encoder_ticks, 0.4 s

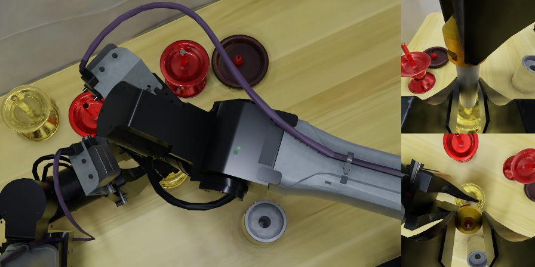R joints 50 103 98 -50 14 19, 304 10 204, 54 27 -80, 46 -89 1, 35. L joints -25 115 38 84 61 -7, 299 5 128, 7 -100 6, -100 -7 1, 24. Camera 117 23 958, 22 -9 -97, -38 -92 0
2618,3223,3158,1482,2205,2261,35,1765,3354,2476,3006,2743,1969,24

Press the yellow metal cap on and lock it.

2626,3220,3162,1483,2251,2300,24,1762,3352,2472,3004,2727,1971,13
